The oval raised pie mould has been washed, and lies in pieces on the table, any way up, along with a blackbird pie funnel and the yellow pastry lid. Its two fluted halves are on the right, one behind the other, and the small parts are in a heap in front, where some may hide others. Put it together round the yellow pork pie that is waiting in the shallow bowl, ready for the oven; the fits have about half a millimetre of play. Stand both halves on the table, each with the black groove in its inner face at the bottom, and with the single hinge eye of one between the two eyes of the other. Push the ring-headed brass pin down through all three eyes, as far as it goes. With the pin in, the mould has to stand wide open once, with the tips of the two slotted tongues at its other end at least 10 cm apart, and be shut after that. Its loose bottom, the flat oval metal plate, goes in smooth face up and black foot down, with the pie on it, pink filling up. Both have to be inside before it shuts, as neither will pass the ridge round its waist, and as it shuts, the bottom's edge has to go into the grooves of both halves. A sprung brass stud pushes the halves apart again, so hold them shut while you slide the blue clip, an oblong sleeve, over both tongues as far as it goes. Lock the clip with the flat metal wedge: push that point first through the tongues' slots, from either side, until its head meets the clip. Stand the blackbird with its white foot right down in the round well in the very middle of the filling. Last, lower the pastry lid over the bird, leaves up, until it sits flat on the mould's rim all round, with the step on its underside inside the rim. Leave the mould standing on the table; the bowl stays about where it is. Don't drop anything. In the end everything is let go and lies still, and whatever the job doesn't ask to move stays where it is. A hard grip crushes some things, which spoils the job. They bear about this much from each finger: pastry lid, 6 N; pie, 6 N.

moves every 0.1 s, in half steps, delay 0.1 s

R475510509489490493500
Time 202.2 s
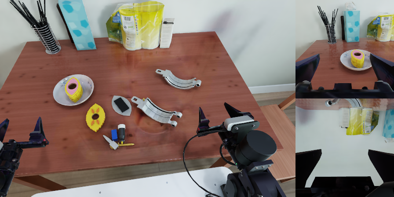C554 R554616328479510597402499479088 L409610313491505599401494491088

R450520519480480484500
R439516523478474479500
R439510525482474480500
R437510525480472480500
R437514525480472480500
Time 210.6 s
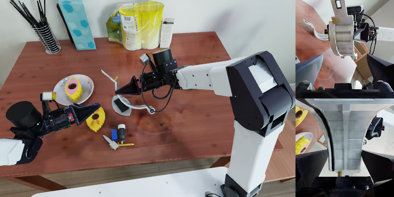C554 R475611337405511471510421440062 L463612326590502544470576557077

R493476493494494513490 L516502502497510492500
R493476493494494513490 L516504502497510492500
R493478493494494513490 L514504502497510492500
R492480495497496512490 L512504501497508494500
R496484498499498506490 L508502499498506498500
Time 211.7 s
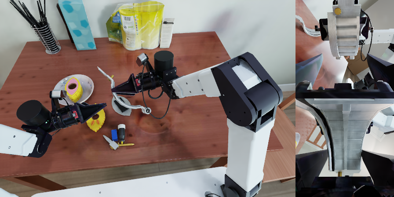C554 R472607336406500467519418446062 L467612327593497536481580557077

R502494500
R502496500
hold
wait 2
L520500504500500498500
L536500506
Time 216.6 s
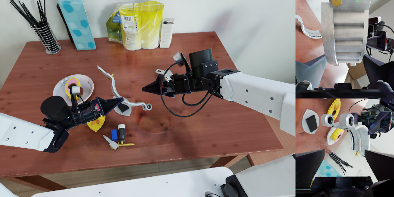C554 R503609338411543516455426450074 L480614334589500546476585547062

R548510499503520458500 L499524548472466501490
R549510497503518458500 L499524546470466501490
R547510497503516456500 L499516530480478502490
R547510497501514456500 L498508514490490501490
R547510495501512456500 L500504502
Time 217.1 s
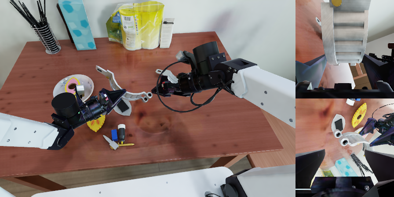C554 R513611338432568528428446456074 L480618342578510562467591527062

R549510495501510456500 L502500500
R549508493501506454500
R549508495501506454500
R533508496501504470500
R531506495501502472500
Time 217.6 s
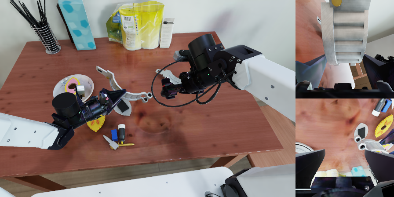C554 R522613337458585531413472460074 L480618342578510562468591526062

R528504497499500472500
R530502497499502472500
R523504496500502482500
R521502496500500484500
R521500496500500482500
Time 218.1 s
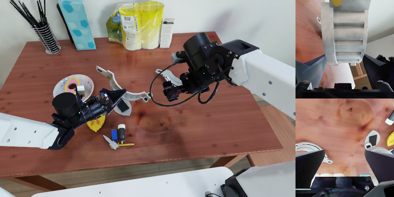C554 R526613337471591531409485460074 L480618342578510562468591526062

R523500496500500478500
R523502496500500478500
R520502498500500480500
R516500498499500488500
R510498499499502494500
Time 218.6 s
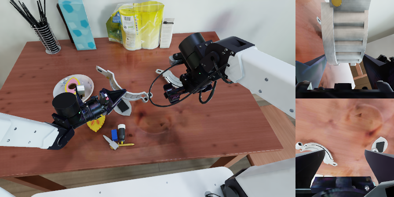C554 R529614337483594531409497459074 L480618342578510562468591526062

R506498499
R506498499
R506498499
R506498499
R504498500
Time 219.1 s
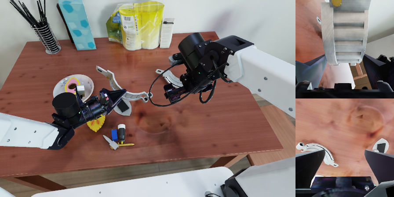C554 R530614337484594530409498460074 L480618342578510562468591526062

hold
hold
R490498499497514506460
R478496500493528511460
R470498501488538517460
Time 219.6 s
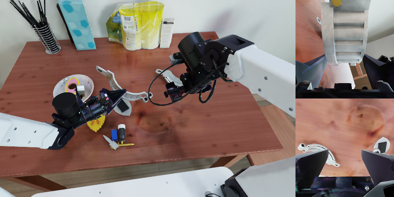C554 R528613337484594531406495467042 L480618342578510562468591526062

R470500499486540517479
R468500496486540519491
R466498496486540519500
R468498498486542519500
R468500498486542517500
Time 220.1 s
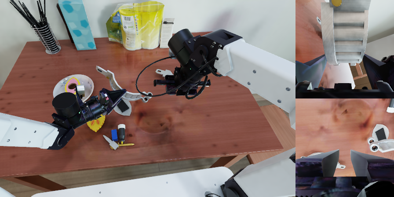C554 R521612337481594527402480499021 L480618342578510562468591526062

R468500498486542517500
R468500498486540517500
R468500498488540517500
R468500496486540517500
R468498498486542517500
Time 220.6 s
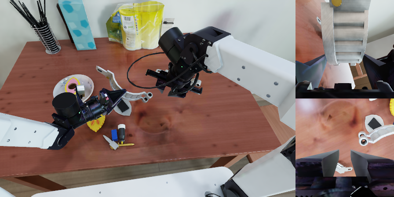C554 R514611337477594525410470531021 L480618342578510562468591526062

R468498500486542517500
R468500498486540517500
R468500498488540517500
R468500500488540517500
R468500502488542517500
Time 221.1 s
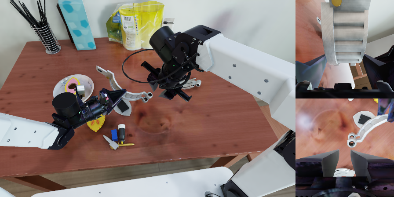C554 R507610337473593524429464560021 L480618342578510562468591526062

R468500502486542517500
R468500500486540517500
R468500500486540517500
R468500500488540517500
R470500501488538517500
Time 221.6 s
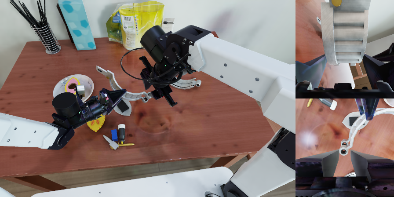C554 R500610337469592525457463582021 L480618342578510562468591526062

R474500501489534513500
R478502502491528511500
R488504499493516505500
R490502501495514506500
R488504501493516505500
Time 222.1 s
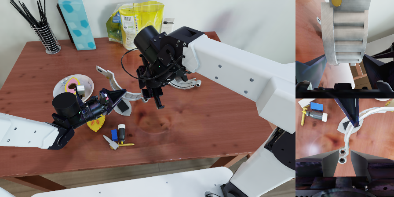C554 R496609338467591526477465591021 L480618342578510562468591526062

R482502500493520507500
R484504500493520507500
R490504499496512504500
R496504502
R500506500
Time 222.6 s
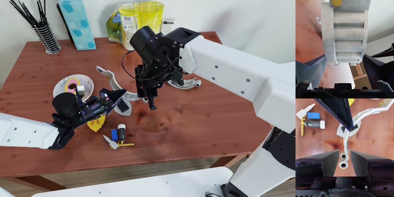C554 R493608338465590527489468594021 L480618342578510562468591526062

R502506500
R502506500
R502506500
R502506500
R502504498
hold
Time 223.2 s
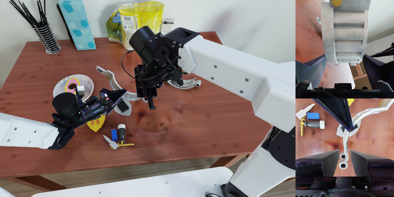C554 R493609338466590527489468594021 L480618342578510562468591526062

hold
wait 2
R494512503
R489520507500500498500
R489520509
R491516507
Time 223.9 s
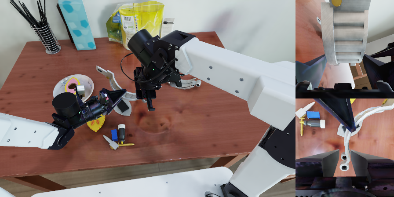C554 R492612338467591526488469594021 L480618342578510562468591526062

R491514507
R491514507
R491512507
R495508506
R495508506
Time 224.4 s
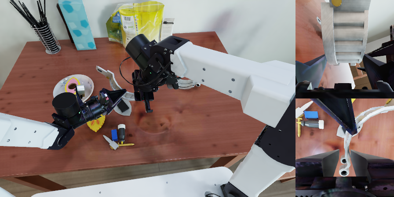C554 R491615339467591526488468594021 L480618342578510562468591526062

R493508505
R496506504500500500480
R496502504500500500480
R498500500500500502492
R498500498498498502495
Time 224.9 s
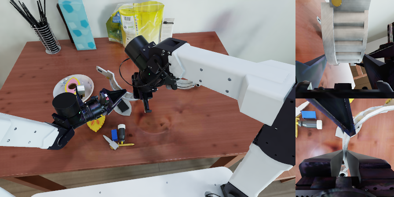C554 R490616340467591527488468594006 L480618342578510562467591526062

R498500498498498502495
R498500498498498500495
hold
hold
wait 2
L500498500502500500514
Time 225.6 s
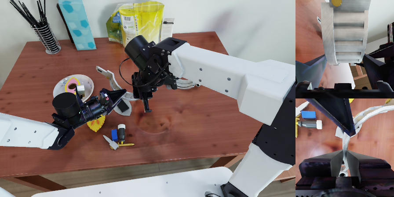C554 R490616340467591527488468594006 L480618342578510562468591526062

L500500500502500500514
L500500500502500500512
R498496502 L500508498
R498496502 L500508500
R498498502 L500508500
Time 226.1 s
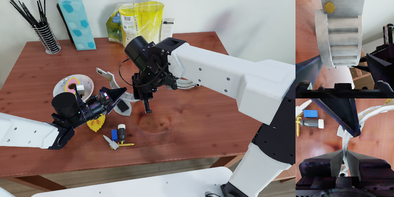C554 R490617339468591525487469594006 L480617342578508562468590528074

R498496502 L500508498
R498496504 L476508481496500502500
R498496502 L452506462494500503500
R498496504 L456502465
R498496504 L467502474485496508500
R498496502 L468506480476490517500
L465508486467484522500
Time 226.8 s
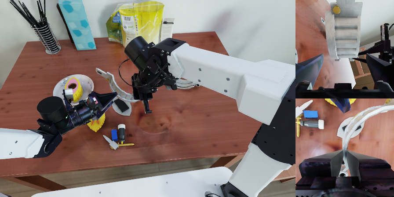C554 R490617339468591525487469594006 L471616336575516564463590521074

L467518490463480526500
L467520490461480526500
L467518488463480526500
L467516488463480526500
L467514488463480526500
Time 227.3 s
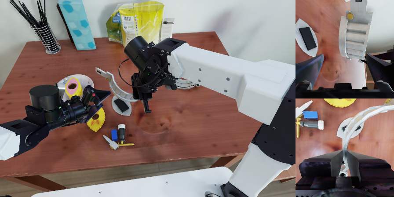C554 R490617339467591525487469594006 L464616335560545566446584492074

L465514486463480526500
L466512484463480526500
R516504502502486496495 L464512484463480526500
R530508501505470492495 L464512484463478526500
R540512500503458490495 L462514482463478526500
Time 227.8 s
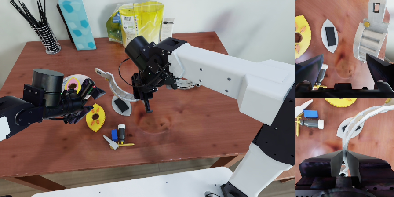C554 R492617340467591525480468592006 L458616333540571558434566465074

R542516499503456488495 L462510482463478526500
R541516497503454488495 L462510482463478526500
R537514492501452488495 L462508480463478526500
R539514492501452490495 L460508477463478526500
R541516493501452488495 L460506477465478526500
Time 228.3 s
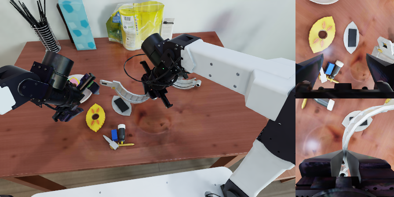C554 R502619341468593518449467580006 L451616332517589542431541441074

R539516492501452490495 L470506481476484519500
R539514492501454490495 L482506484487492511500
R539516492501454490495 L491504489494496503500
R539518490499454488495 L493504493
R539518490499452488495 L493504493
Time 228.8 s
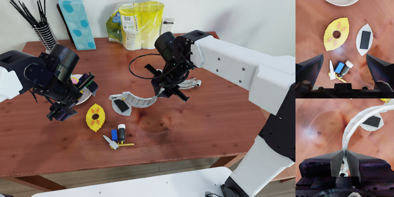C554 R511621342471595512424470557006 L448616330509594534432531434074

R539518490499452490495 L495502493
R539516492499452490495 L494502495
R539516492499454490495 L496502498
R539516492497454490495
R541516493499454490495
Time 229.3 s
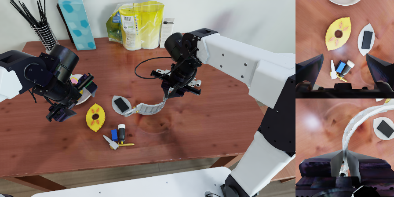C554 R520623342477597505407476527006 L448616329508594533432529433074

R543516493499454488495
R541516491499454488495
R544518489497454488495
R541518491497454490495
R543520491497454490495
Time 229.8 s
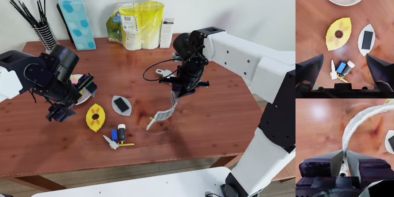C554 R530625343484599503401484494006 L448617329508594533432529433074

R542518489497454488495
R544518489497454488495
R542516489495454487495
R544516489495456489495
R542516489497454490495
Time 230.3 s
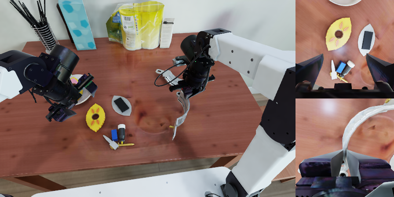C554 R539628344492600502408494461006 L448617329508594533432529433074

R538528488497460490495
R529532491497466492495
R517524492496478496495
R509524491496488500495
R503528488494496501495
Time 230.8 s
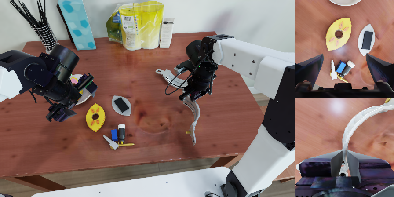C554 R545633344498600502418500442006 L448617329508594533432529433074

R501530488494498501495
R499526490494498501495
R499524488492498501495
R499522488492500501495
R502524486492500501495
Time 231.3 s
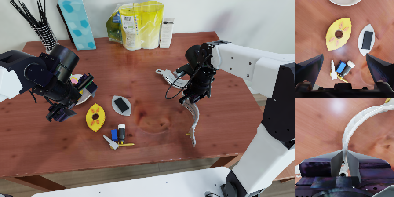C554 R545637344498600502418500442006 L448616329508594533432529433074

R502524486494500501495
R499518488494500501495
R499510488494498501495
R499508488492498501495
R500508486492498501495
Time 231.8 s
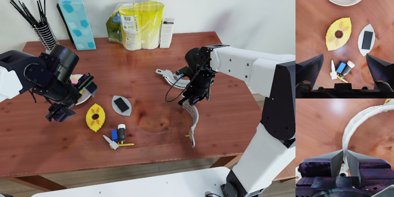C554 R545639344498600503418500442006 L448616329508594533432529433074

R500508486492500501495
R500506486492500501495
R500506486494500501495
R501504490
R500502496
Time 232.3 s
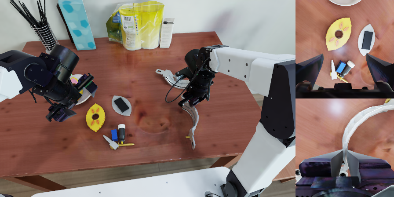C554 R545640343498600500419498442006 L448616329508594533432529433074

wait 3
R500504500
R502508500500500498495
R502512500
R502514500
R502516500
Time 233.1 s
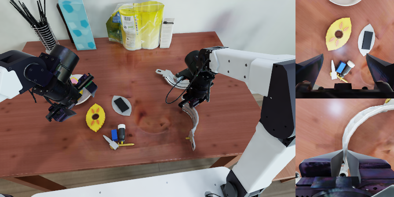C554 R545642342497600499419497442006 L448616329508594533432529433074

R502514500498500498495
R502510500
R502506500
hold
hold
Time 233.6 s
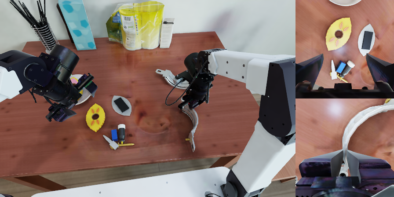C554 R545643342498600498419497442006 L448616329508594533432529433074

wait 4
R502502502500500498523
R500502500500500500523
R500500500500500500518
hold
hold
hold
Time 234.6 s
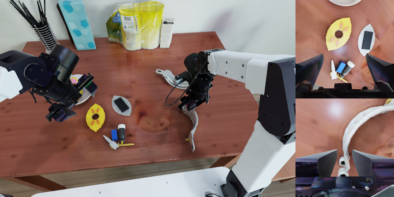C554 R545644342498600498419497442028 L448616329508594533432529433074

hold
R500472502
R500446502
R493444523501490506540
R487458545499482510540
R490480535497484510540
R488494539499482510523
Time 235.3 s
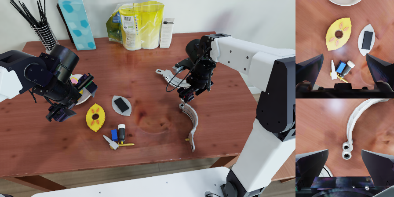C554 R544634350494600501423496437074 L448616329508594533432529433074

R484500553501478512511
R481502566502476514500
R481506566504474515500
R481512566504474515500
R481516564504474515500
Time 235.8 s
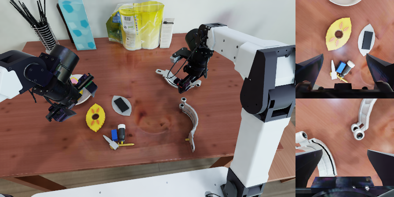C554 R540634366485599503435492424084 L448616329508594533432529433074

R481522564505474513500
R481526564505474513500
R481528560505476513500
R488520537503484510500
R489518527503486508500
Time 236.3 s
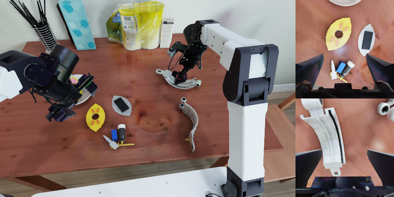C554 R537639381477597505450492414084 L448616329508594533432529433074

R487518529503486508500
R489522529501488508500
R492518521501490508500
R492514515499492506500
R492512513499492506500
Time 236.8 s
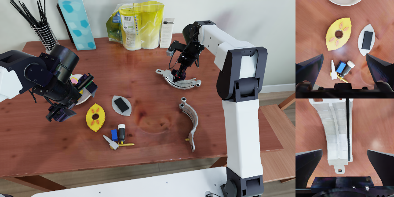C554 R535642387472596507457494410084 L448616329508594533432529433074

R493514509499494506500
R493514507499494506500
R493512511500494504500
R493512511500494504500
R496512504498496504500
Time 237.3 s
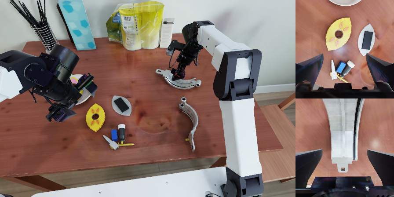C554 R534643391471595508461495408084 L448616329508594533432529433074

R496508498
R496506496
R496506496
R496506496
R496506496
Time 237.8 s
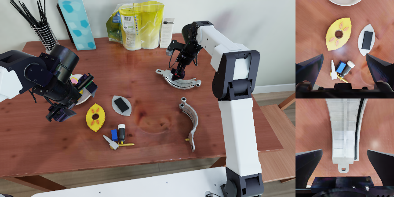C554 R534644391470595507461495408084 L448616329508594533432529433074

R498506498
R500504498
hold
hold
hold
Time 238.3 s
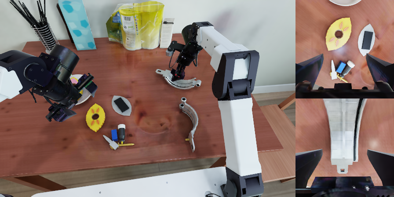C554 R534645390469595506462493408084 L448616329508594533432529433074

hold
R496514502
R492524503
R489526505
R489524505
R492520503
R494518503
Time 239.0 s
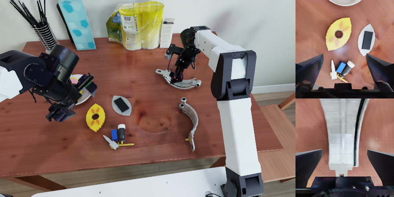C554 R533649390469595505462493408084 L448616329508594533432529433074

R492516503
R494514503
R494514503
R494514503
R496510502500502500460
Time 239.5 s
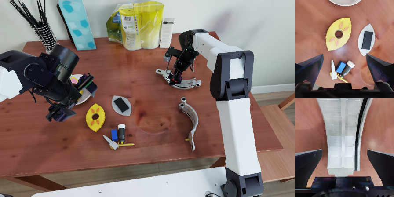C554 R532652391469595506462493408084 L448616329508594533432529433074

R496506502500502500460
R498502502500502500460
R498502502500502500460
R498502502500502500460
R498502502500502500460
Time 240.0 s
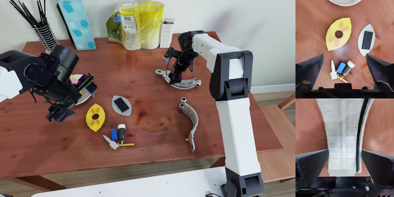C554 R531653391469595506462493408062 L448616329508594533432529433074

hold
hold
hold
hold
R498480502
R498458502
